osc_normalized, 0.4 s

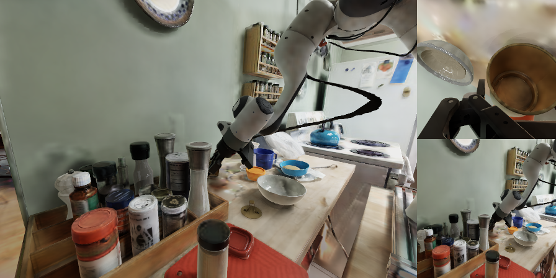R 614 255 35, 64 8 -76, -52 78 -35, 73. Camera 132 689 293, 73 -65 -20, -66 -75 1

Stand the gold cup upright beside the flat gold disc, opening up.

[0.002, -0.001, 0.002, 0.000, 0.000, 0.000, 0.41]
